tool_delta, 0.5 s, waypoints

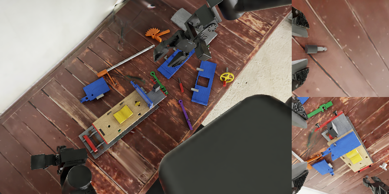R 68 745 355, -57 74 -34, -79 -61 -1, 69. L -396 917 -47, -55 83 -9, -16 0 99, 46. Camera 953, 0 96 27, 100 0 0

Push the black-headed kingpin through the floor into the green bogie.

R500500500500500500501 L499501516500500500495
